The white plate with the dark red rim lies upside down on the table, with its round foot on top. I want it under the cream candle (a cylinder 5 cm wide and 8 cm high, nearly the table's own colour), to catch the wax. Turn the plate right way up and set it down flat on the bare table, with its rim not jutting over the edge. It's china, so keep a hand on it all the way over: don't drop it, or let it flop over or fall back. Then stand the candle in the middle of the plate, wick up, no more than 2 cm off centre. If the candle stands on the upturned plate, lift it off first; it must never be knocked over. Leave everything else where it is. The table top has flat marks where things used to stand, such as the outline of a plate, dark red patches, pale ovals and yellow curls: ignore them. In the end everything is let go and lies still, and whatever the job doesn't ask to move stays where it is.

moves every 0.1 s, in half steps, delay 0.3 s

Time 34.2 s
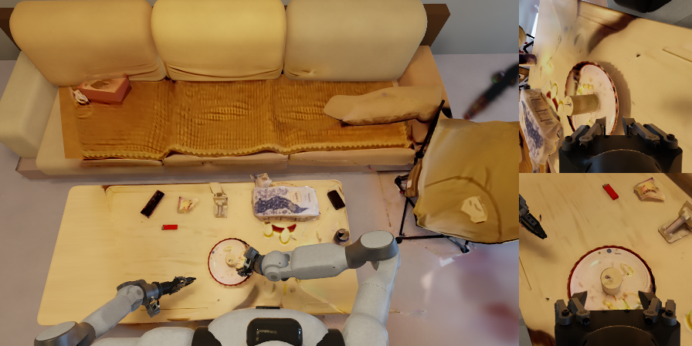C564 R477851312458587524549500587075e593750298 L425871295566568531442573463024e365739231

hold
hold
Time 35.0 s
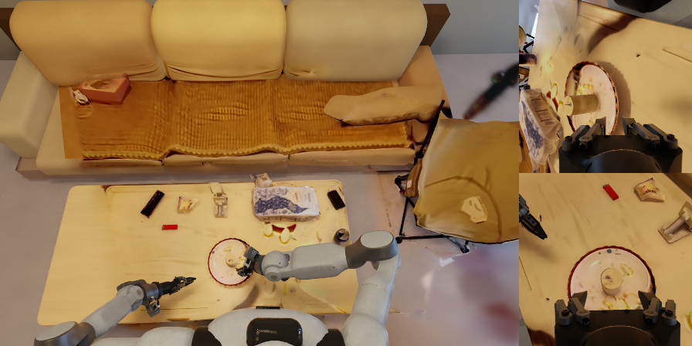C564 R477851312458587524549500587075e593750298 L425871295566568531442573463024e365739231

done
